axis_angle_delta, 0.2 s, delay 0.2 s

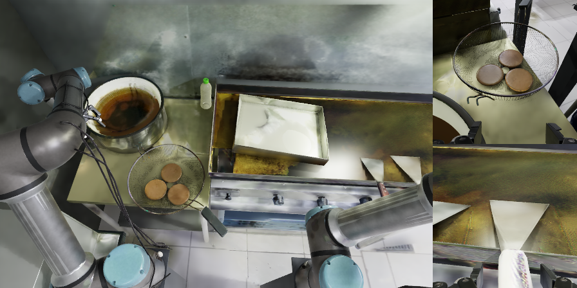R 352 -763 212, 72 8 -68, 12 -99 0, 66. L 514 584 268, -26 -59 -77, -92 40 0, 73. Camera -82 42 1213, 52 3 -86, 6 -100 0

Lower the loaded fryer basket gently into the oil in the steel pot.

right position: 2.9 6.5 7.6; rotation: 0.14 0.26 0.96 3.9; gripper: 6.6
left position: 0.2 -3.9 -0.2; rotation: 0.88 -0.42 -0.22 16.1; gripper: 6.2
